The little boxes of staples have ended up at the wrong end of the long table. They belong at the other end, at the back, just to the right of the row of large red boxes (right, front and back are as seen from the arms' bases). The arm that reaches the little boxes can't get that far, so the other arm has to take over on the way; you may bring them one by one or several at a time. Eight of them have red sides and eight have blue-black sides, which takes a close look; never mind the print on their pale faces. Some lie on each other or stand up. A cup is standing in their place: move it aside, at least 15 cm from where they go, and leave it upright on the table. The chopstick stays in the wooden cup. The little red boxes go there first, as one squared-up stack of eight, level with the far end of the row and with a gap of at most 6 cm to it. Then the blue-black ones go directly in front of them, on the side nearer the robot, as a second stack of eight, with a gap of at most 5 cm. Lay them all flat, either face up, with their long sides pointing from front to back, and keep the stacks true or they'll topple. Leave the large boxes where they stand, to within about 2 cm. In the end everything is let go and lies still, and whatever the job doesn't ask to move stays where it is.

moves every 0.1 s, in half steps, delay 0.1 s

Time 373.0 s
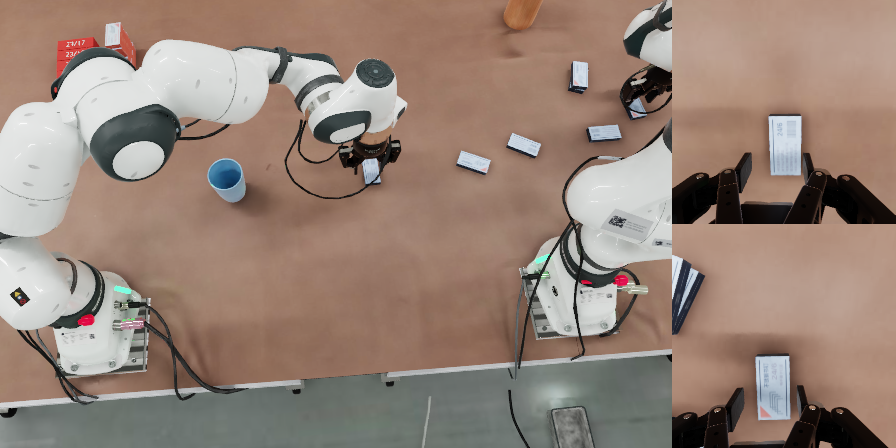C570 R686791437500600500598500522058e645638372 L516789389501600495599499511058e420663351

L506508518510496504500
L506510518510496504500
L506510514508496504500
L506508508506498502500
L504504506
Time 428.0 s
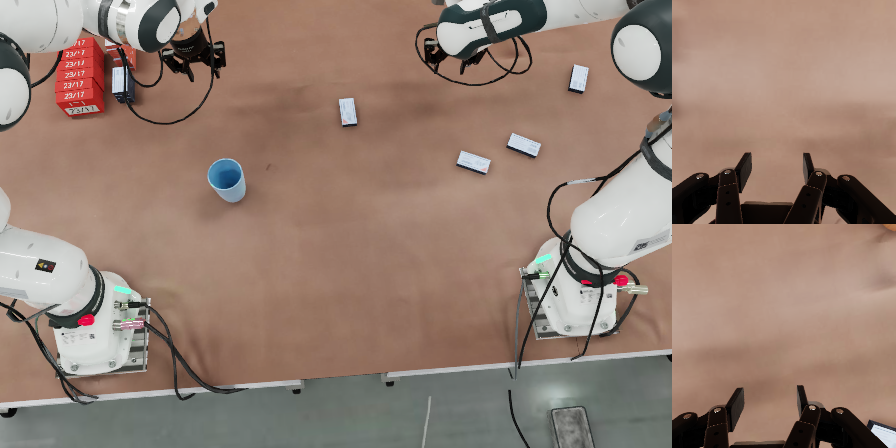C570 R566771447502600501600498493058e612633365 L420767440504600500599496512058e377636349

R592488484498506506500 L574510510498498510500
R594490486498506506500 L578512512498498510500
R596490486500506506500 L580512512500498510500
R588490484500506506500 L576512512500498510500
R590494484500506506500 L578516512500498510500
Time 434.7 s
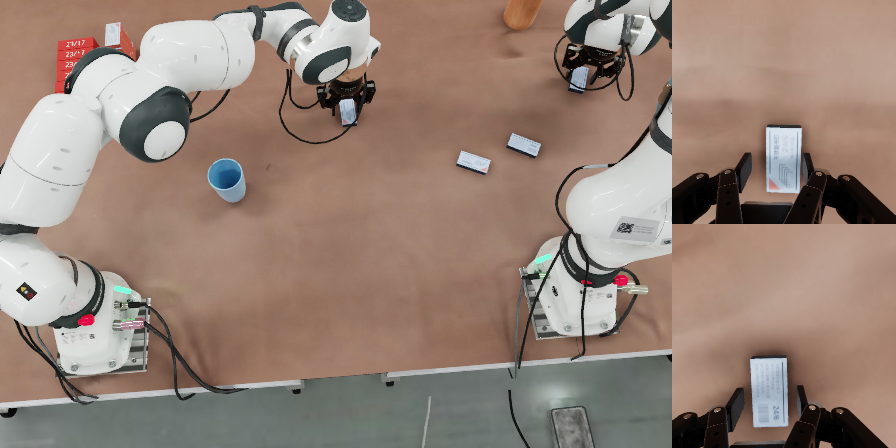C570 R654794457500600500595500470058e634642381 L503793432499600499599501513058e417678364

R500508506 L512510500
R500508506 L512510502
R502508506 L510510502
R502506506 L506508502
R502502508500500500460 L504502502500502500460
R502500508500500500460 L502498504500502500460
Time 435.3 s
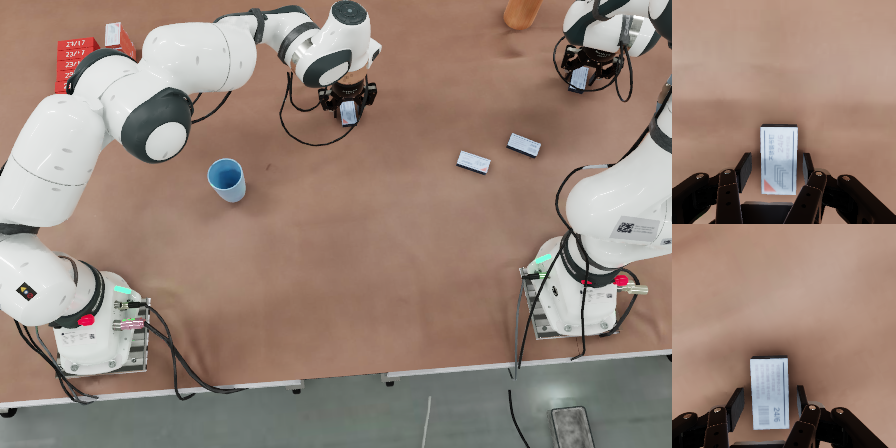C570 R654795457500600500595500470057e634642382 L504795431500600499599500512058e418678364

R502498506500500500460 L502496504500502500460
R502498502500500500462 L502496504500502500460
R502500498498500500466 L500498502500502500466
R500500498498500500466 L500500502500502500466
R500500498498500500466 L500500500500502500466
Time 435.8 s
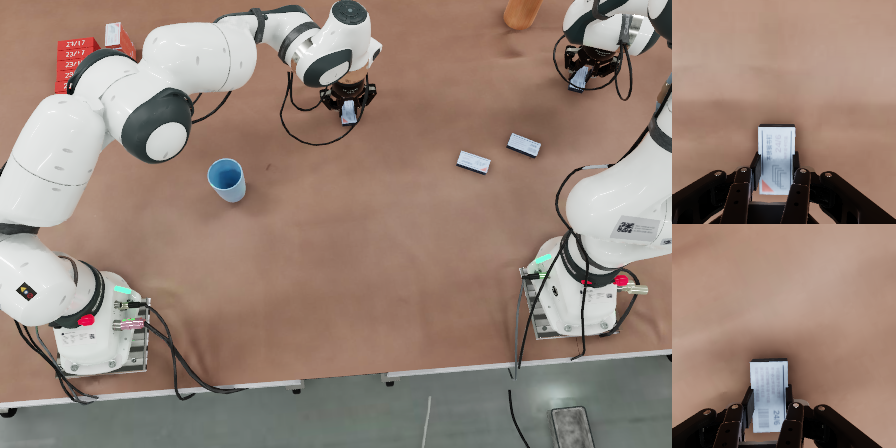C570 R654795458500600500595500470035e634643382 L504794432500600500599500512035e418679364

hold
hold
hold
hold
R496476498 L496480500
R492454496 L492460500
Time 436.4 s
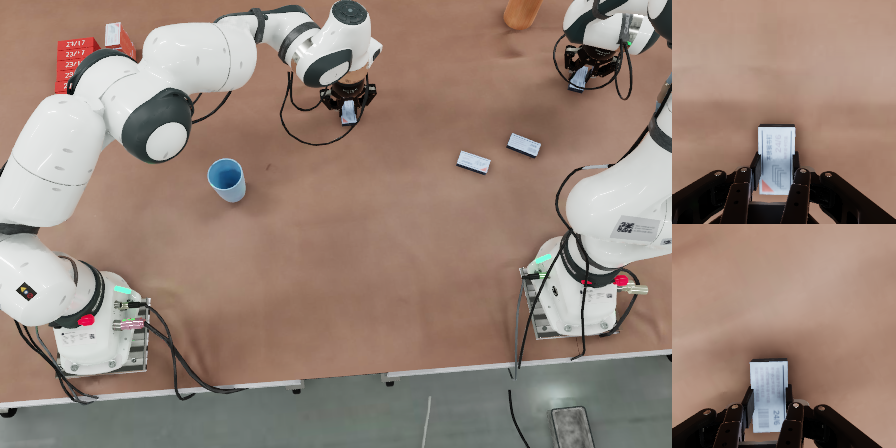C570 R654795458500600500595500470035e634642382 L504794432500600500599500512035e417678364

R456424493500496500490 L460430503
R422396488502492500490 L426406504
R390382480502490498490 L390394504
R375382471502490496490 L364392497
R381404460502492496490 L362410487494498502490
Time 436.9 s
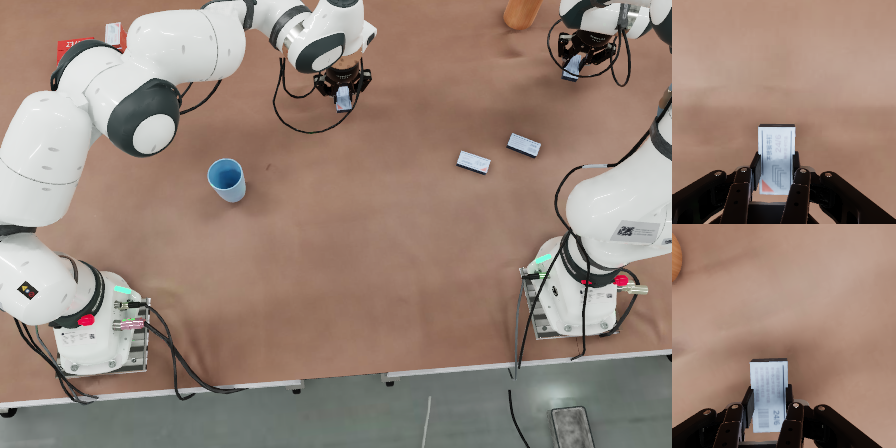C570 R644784460498600499597502474035e631638376 L499783437501600502599499511035e414671364

R397426456502492496490 L369430475494498502490
R419448458502494494490 L389452468494498500490
R425464460502496494490 L399466466494498498490
R423472464502496494490 L403474470494498496490
R425476466500496494490 L407478474494496496490
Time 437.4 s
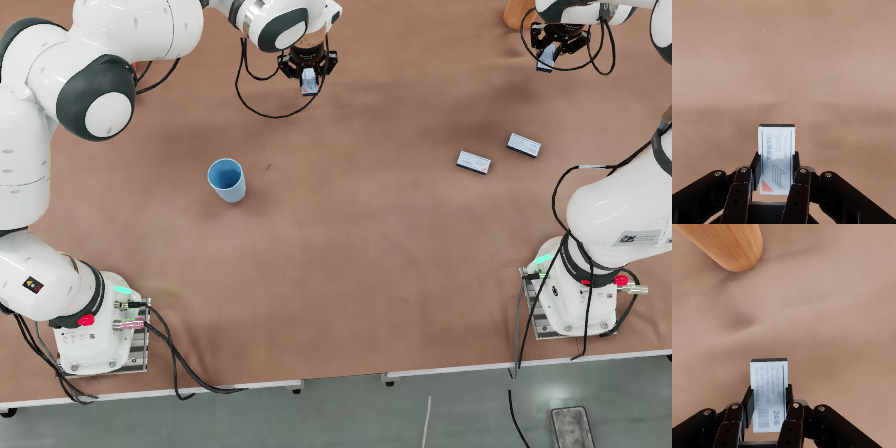C570 R624773457498600500598502480035e626632366 L479772440498600502599502510035e402656361

R421478466500496494490 L405480476494496494490
R417480468502496494490 L404480478494496494490
R423480470502496494490 L407482476496496494490
R421482470504496494490 L406486478496496494490
R419484470504494494490 L403488476496496492490
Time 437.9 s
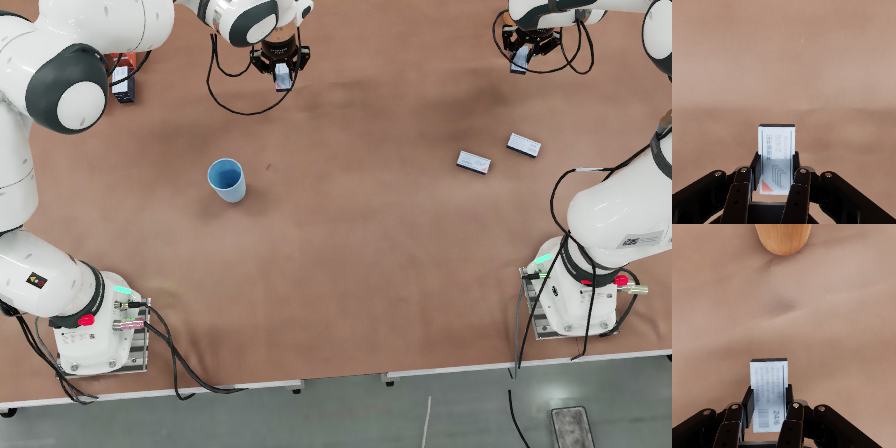C570 R606771455498600499599502484035e622631364 L463770441497600501599503510035e395650359

R425486472504496494490 L407490476496496492490
R423486474504496494490 L404490478496496494490
R421486476504496494490 L402490480498494494490
R426486480504496494490 L408490480498494494490
R422486484504494494490 L406490480498494494490
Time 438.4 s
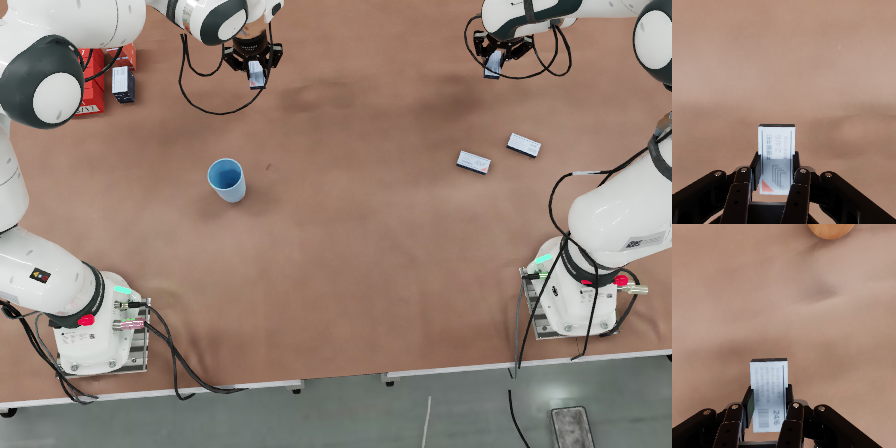C570 R590771451498600498599502488035e618631363 L448770443497600501599503510035e388645358

R418488488504494494490 L402490480498496494490
R422490490504496496490 L408490480498496494490
R418494492502496496490 L406490480498494494490
R416500492502496494490 L404490480498494492490
R420504494502496494490 L410490480500494492490
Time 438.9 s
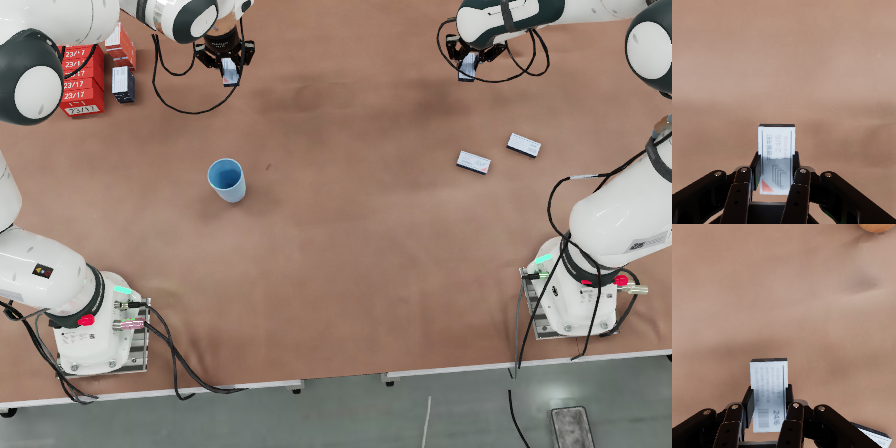C570 R573769448498600499600502493035e615632363 L432770445497600500599503510035e383642356

R416510496502496494490 L408490480500494492490
R414514496502494494490 L406490480500494494490
R418514498502496494490 L412490478500494494490
R416518498502496496490 L410490480500494494490
R412520498504496496490 L410490480500494494490
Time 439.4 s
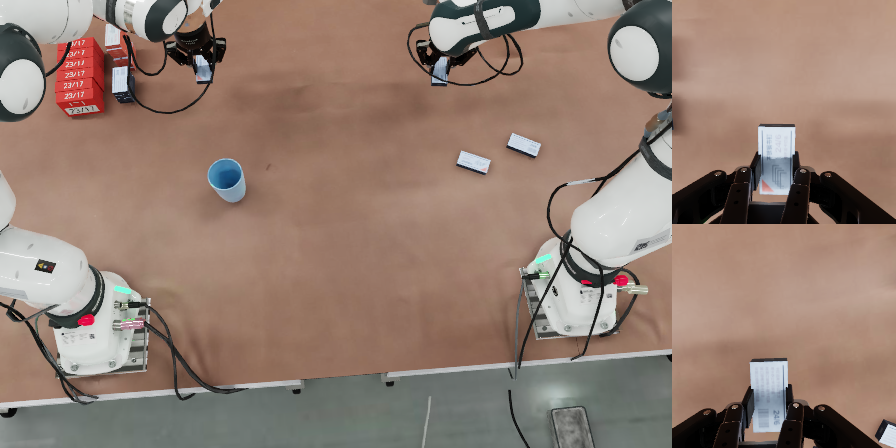C570 R557770446498600499600502497035e610634366 L415770447497600500599503510035e378639354

R418520498504496494490 L414490480500496492490
R414524498504496494490 L412490480500494492490
R412526498504494494490 L410490482500494492490
R416526500504494496490 L416490480500494494490
R416530500504496496490 L414492482500494494490
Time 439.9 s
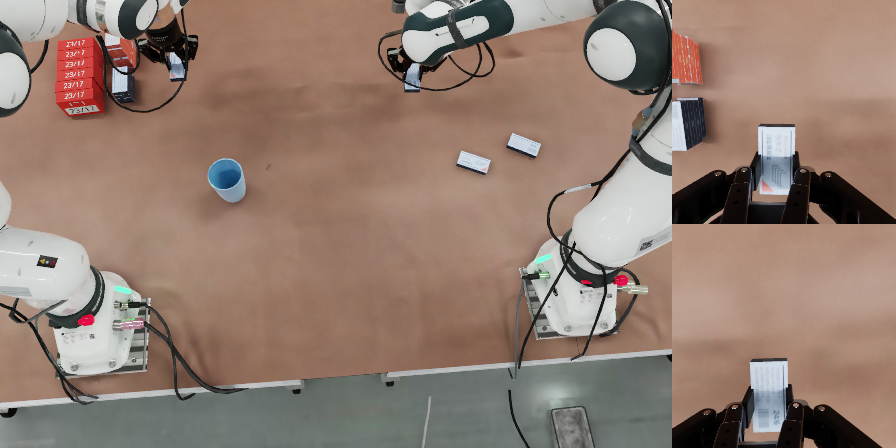C570 R541774444498600499600502502035e603639371 L399770449497600500599503510035e373638353

R414532498504496496490 L414492482500494494490
R418532500504496496490 L420492480500494492490
R414532498504494496490 L418494482502494492490
R412534498504494494490 L416496482502494492490
R416532500504496494490 L420496480502494492490
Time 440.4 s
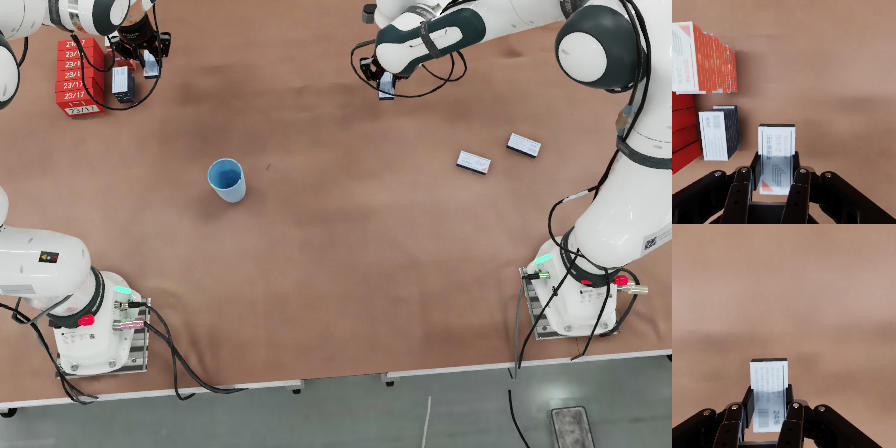C570 R525780442498600498600502506035e596645375 L383770450497600499599503510035e369637353

R412532500504496496490 L420500480502494492490
R408534500504496496490 L420504482502494494490
R414532500506496496490 L424506482502494494490
R418532500506496496490 L436512483502494494490
R426530502506496496490 L452518483502494492490
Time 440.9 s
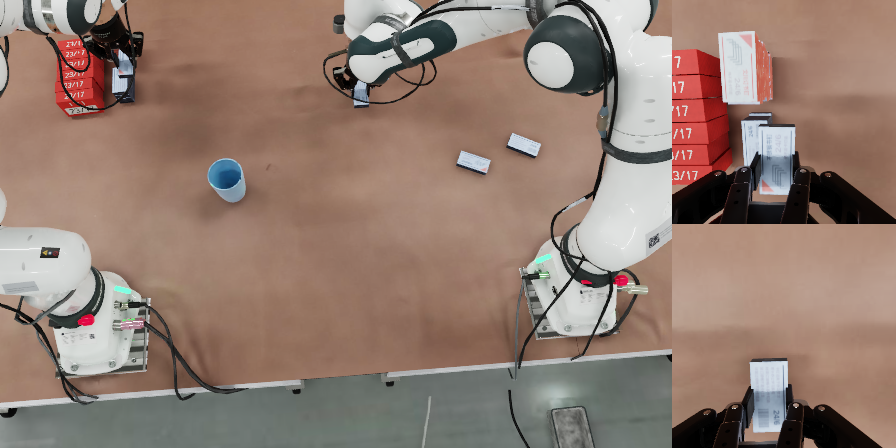C570 R510786440498600498599502510035e588653379 L367771451497600499599503510035e365637353

R438526503506496496490 L466522485502494492490
R448522505506498496490 L474524485502496492490
R462516505506500496490 L482520484502496494490
R474514507506500496490 L488522484502494494490
R484512506506500496490 L494522484502494494490
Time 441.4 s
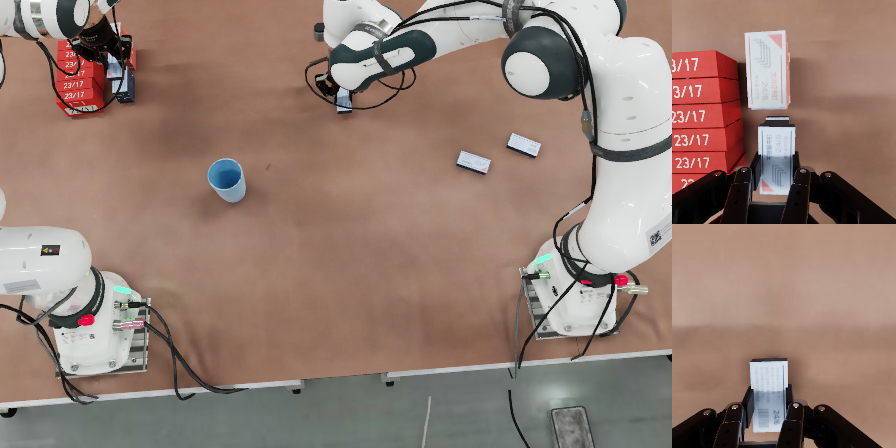C570 R500790439498600497599502513035e582660381 L361773452497600499599503510035e363638355

R488510504506500496490 L496524484502494494490
R490510504506500496490 L496524484500494494490
R490510502506500496490 L494524482500494494490
R490510502508500496490 L494524484502494494490
R490508502508500496490 L494520486502494494490
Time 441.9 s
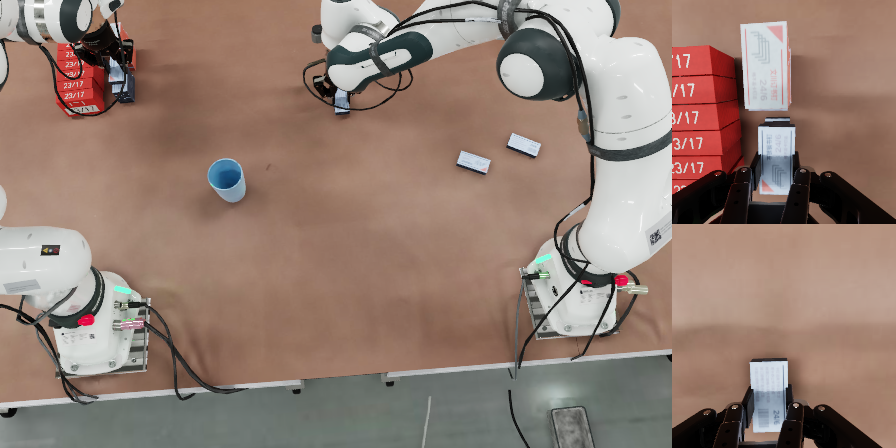C570 R499792440498600497599502513035e581662382 L361777451497600499599503510035e363640357

R490504502508502496490 L494514486502494494490
R490502502508502496490 L494508484502494494490
R492500504508502496490 L494502486502494494490
R492500504508500496490 L494500486502494494490
R494500502506500496490 L496500484502496496490
